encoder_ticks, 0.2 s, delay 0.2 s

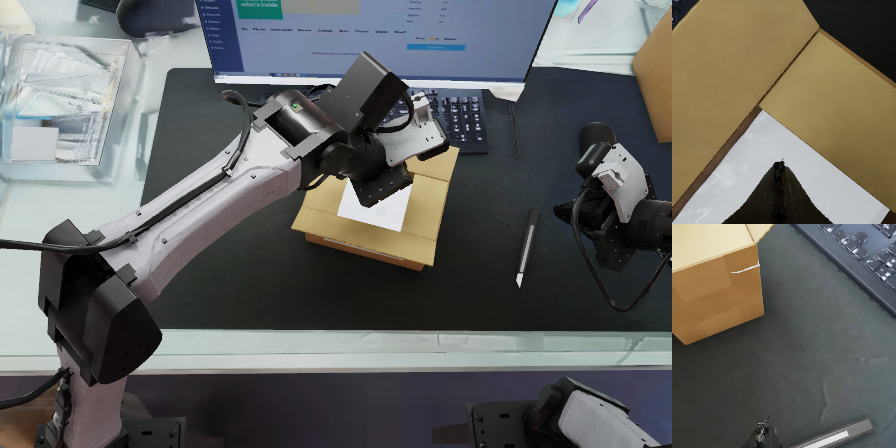R joints -28 68 63 -70 -43 -69, 251 -311 211, 49 51 -71, 72 -69 0, 0. L joints -48 121 113 -50 13 20, 333 -111 175, 18 -54 -82, -95 -31 -1, 0. Camera -5 -3 813, 39 -3 -92, -5 -100 1
1725,2823,2759,1253,1560,1261,0,1506,3423,3335,1485,2198,2278,0

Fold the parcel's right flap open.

1725,2823,2759,1253,1560,1261,0,1514,3421,3303,1496,2277,2389,0
